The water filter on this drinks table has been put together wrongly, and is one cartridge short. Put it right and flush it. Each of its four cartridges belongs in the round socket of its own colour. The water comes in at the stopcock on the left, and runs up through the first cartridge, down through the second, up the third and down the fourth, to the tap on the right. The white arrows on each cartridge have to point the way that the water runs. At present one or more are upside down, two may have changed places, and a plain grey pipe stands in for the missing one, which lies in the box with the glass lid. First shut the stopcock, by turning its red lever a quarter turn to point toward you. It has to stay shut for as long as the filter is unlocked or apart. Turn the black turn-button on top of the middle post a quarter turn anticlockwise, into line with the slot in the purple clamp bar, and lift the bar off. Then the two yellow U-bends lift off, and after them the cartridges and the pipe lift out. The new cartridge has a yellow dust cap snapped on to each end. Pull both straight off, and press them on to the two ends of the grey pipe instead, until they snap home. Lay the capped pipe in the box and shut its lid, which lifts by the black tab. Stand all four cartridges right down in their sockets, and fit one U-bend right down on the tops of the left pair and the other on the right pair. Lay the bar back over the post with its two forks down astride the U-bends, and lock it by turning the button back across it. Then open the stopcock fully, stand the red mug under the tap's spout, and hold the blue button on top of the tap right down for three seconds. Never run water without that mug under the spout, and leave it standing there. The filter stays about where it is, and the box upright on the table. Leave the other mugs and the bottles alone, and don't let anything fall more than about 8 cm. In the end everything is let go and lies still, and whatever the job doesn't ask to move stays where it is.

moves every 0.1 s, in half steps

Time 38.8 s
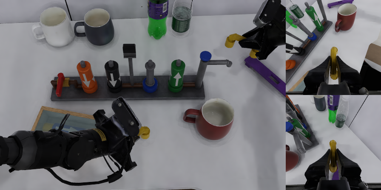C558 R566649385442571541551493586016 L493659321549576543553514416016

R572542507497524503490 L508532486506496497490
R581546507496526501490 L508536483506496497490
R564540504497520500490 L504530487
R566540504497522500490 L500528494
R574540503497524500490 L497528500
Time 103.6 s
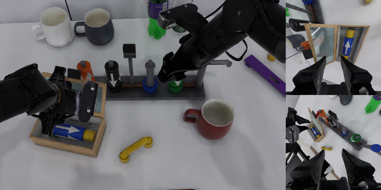C558 R513626343454588512572529563050 L451650337493592538483536408042

L487536468469506500500
L487536468467508499500
L490532468470508499500
L491528472475506500500
L494524475479506499500
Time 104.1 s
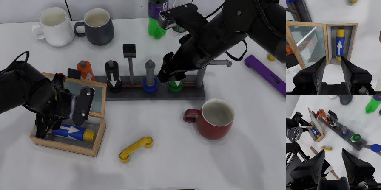C558 R513626343454588512572529563050 L448655333496597522479521404042

L494520477482506499500
L496516482484504499500
L494516480484504499500
L496516479483504500500
L496516479484504499500
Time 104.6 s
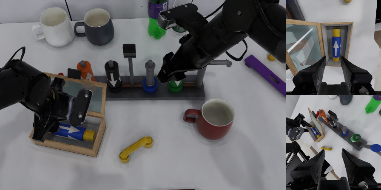C558 R513626343454588512572529563050 L447658331497599515477514404042

L499512482489504500500
L500508486492502500500
L499506487492502500500
L499506487493500501500
L501506487494500500500
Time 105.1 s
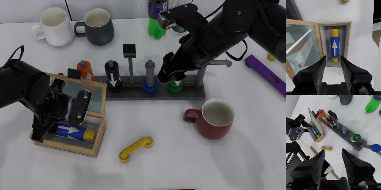C558 R513626343454588512572529563050 L447658331497599512476511404042

L501506487494500500500
L499506490
L500504492
L500504494
L499502496
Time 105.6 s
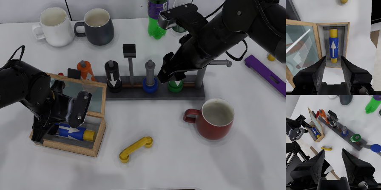C558 R513626343454588512572529563050 L447659330497599510477510403042

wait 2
L499520499
L499540501499498501500
L499550504
L500550511503496500500
L500544514504496499500
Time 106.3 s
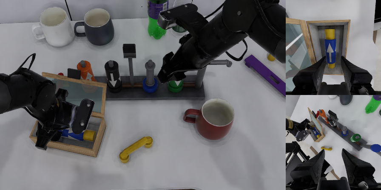C558 R513626343454588512572529563050 L447667328496600507477506403042

L500540514506498500500
L499538513
L497540511
L497528506
L497514503
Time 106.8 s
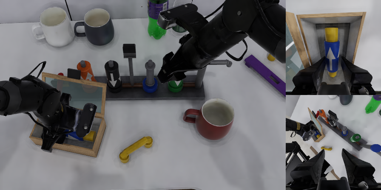C558 R513626343454588512572529563050 L447674330497600508478508403042

L497504503
L497502503
L497502503
L497502503
L499502501501500499479
L499502501501500499479
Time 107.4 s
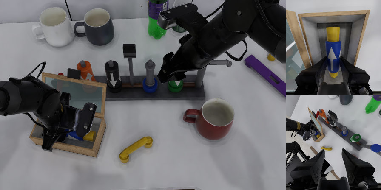C558 R513626343454588512572529563050 L447674331497599510478509403036

L499502499500500500487
L497502497499500501487
L499502496499500501487
L500484497
L501468499
L501446499
L503426503
L509416511504500496490
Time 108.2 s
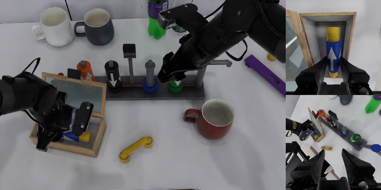C558 R513626343454588512572529563050 L445668329494600507478506403036

L511416514506502494490
L511438514506502494490
L510460513507500496490
L510474513507500496490
L511476514507500496490
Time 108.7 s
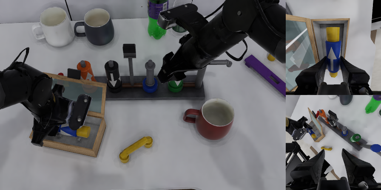C558 R513626343454588512572529563050 L445662329495600507478506403036

L510478516507500496490
L509478514507500496490
L510482513506500497490
L507488507
L504494504
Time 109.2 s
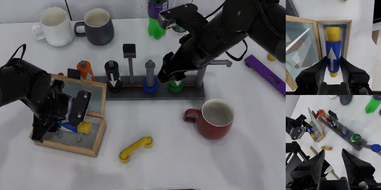C558 R513626343454588512572529563050 L446659331496599510478509403036

L503498500
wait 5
R487504499493502507493 L508498500500494492490
R476508496489504514493 L517496500501490484490
R459512493482508524500 L527492501501482476490
R448518493476510530500 L531492503501478470490
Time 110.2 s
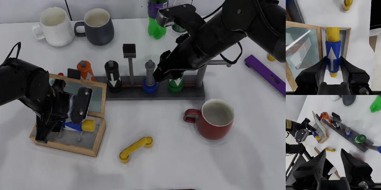C558 R509625342446584508570539560043 L450658330504600509485510402036

R442522493472512534500 L535490504501472467490
R438524495470514535500 L541490504501470465490
R441522495472514534500 L542490503500470463490
R443520495473514533500 L542490506500468463490
R455518494479510524500 L542488506497468463490
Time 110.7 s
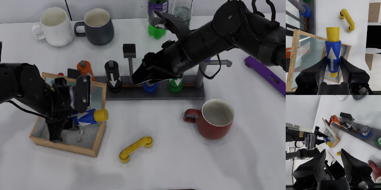C558 R497627340428570500563565543043 L459655330527596511507509401036

R465516496483508520500 L542488506497466463490
R479514499489506511500 L542486506496466465490
R487514499493502504500 L541486507494466463490
R494514497 L541486507493466465490
R496514496 L542486506493468465490
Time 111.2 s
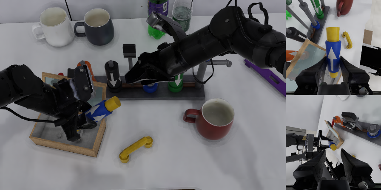C558 R494628340424564498559571538043 L469652330548587514530499405036

R496512499 L525492506496476476490
R496512499 L523492506494478480490
R497510497 L523494506494480480490
R499506499 L524494504491480480490
L521496501493482482490
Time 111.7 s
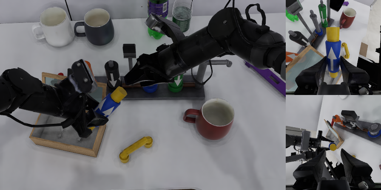C558 R494629340424565498559571537043 L475649331559579518542489410036

L518498501493484484490
L514502500493486487490
L511502500493488490490
L511504500494490492490
L513504499493490490490
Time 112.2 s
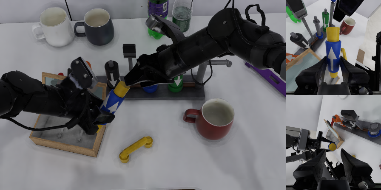C558 R494629340424565497560571537043 L479647331564573521548482414036

L508506500494492494490
L503510500496494499490
L499512499
L496512499
L496512499
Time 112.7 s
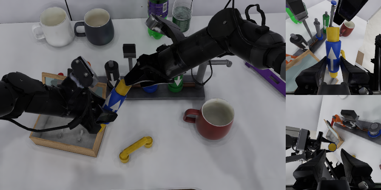C558 R494629340424565497560571537043 L480647332566572522549481415036

L497514497
L497512497
L499508499
L499504499
hold
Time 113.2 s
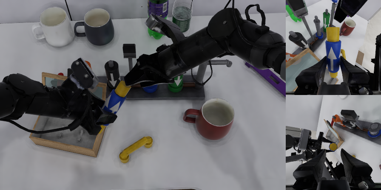C558 R494629340424565497560571537043 L480648331565573522550480416036

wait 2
R487510499
R476520499499500501500
R470526499
R470526499
R473522502
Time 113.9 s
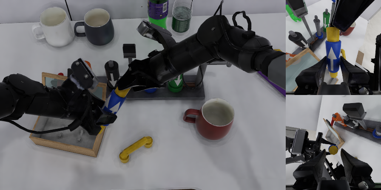C558 R489634340424565497559572537043 L479648331565573522550480416036

R475520500
R483512500
R492504503
R497498503
R500498503
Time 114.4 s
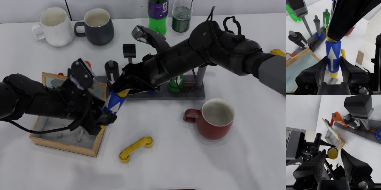C558 R486636340424565497559572536043 L479648331565573522550480416036

R500496503
R500496503
R500498503501500501470
R499498501501500501470
R500498503501500501484
R501498501500500500486
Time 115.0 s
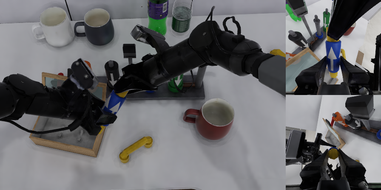C558 R486636340423564497559572537027 L479648331565573522551480416036

R501498501500502500486
R501498501500502500486
R509490508 L494506497
R516480513 L489512492
R514480511 L489512492
R517476517 L487516487
R520474520 L483520486
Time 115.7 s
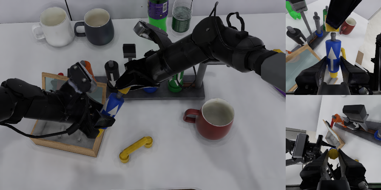C558 R488634342423564498559572536027 L478650330565573521551479416036

R518474515 L486516489
R513482504 L490508496
R510484501 L492506497
R511484500 L492506497
R513480504 L490508496
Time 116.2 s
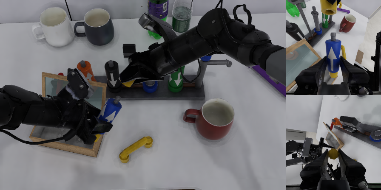C558 R490632344423564498559572536027 L477652328565573521550479416036

R513480504 L490510496
R511482503 L492508497
R507488499 L494504500
R506490497 L497502500
R504490496
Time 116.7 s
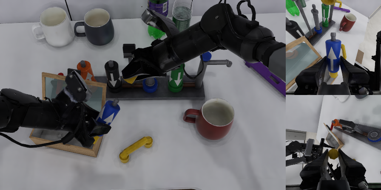C558 R491630345423564498559572536027 L476653327565573521550480416036

R504490496
R504492496
R503492497
R501492499
R501494499
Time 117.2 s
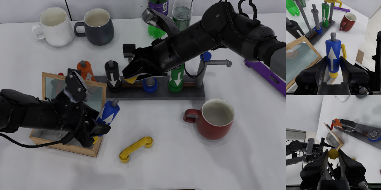C558 R491630345423564498559572536027 L476653327565573521550480416036

hold
hold
hold
hold
R499514496506494497490 L482484513506506497490
R497524494513488493490 L463466523510512496490
